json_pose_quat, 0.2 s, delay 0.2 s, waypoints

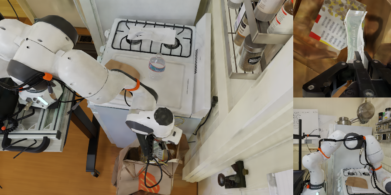R 583 -233 -90, 0 3 -100, -37 93 2, 9. Camera 529 -504 909, -1 46 -89, 100 1 0
{"arm": {"position": [0.583, -0.233, -0.090], "rotation": [0.001, -0.187, 0.982, 0.013], "gripper": 0.009}}

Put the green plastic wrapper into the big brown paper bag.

{"arm": {"position": [0.576, -0.227, -0.109], "rotation": [0.000, -0.183, 0.983, 0.000], "gripper": 0.034}}
